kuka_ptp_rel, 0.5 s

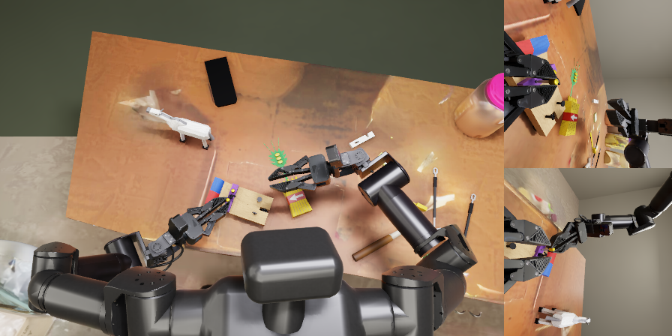R joints -24 -41 43 -89 -30 -7 68, 362 -19 169, -17 95 -26, 98 17 -1, 18. L joints -35 66 -104 -97 38 -43 14, 323 126 80, 62 -74 -26, -76 -65 0, 10. Camera 13 58 1315, 32 -1 -95, -1 -100 1

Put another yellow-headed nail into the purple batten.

R: GRIP(19.0)
L: PTP_REL {A1 0.49, A2 -1.06, A3 0.00, A4 1.79, A5 0.15, A6 -0.82, A7 -0.21}
L: GRIP(0.0)
